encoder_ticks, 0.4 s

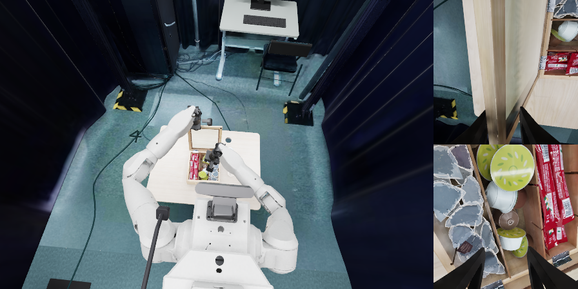R joints -31 -16 52 89 48 31 83, 515 85 127, -3 30 -95, 19 94 29, 44. L joints 55 37 -56 -82 -34 38 92, 686 182 281, 11 0 -99, -99 -4 -11, 32. Camera -16 20 1446, 45 2 -89, 7 -100 2
1697,1866,2637,3055,2592,2399,2990,44,2678,2466,1413,1113,1655,2479,3097,32

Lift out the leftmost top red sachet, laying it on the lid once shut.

1641,1930,2731,3011,2624,2416,2989,33,2678,2466,1413,1113,1655,2479,3097,31
